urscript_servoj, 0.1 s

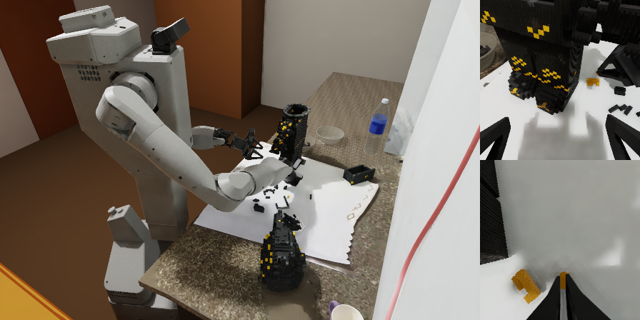R joints -55 -17 90 74 -70 -33 -12, 621 150 19, 39 48 -78, 77 -64 -1, 5. L joints -32 3 4 -126 4 26 -1, 441 253 122, 92 2 -38, 2 -100 -2, 89. Camera 450 -1053 964, -7 82 -56, 100 9 0
servoj([-0.9682, -0.3044, 1.5678, 1.2906, -1.2201, -0.5679, -0.2018]) # right
rq_move(240) # right
servoj([-0.5571, 0.0594, 0.0654, -2.1919, 0.0661, 0.4587, -0.0096]) # left
rq_move(2) # left

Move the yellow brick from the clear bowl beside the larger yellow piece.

servoj([-0.9684, -0.2998, 1.5692, 1.2837, -1.2175, -0.5724, -0.1979]) # right
rq_move(255) # right
servoj([-0.5567, 0.0620, 0.0716, -2.1918, 0.0702, 0.4609, -0.0057]) # left
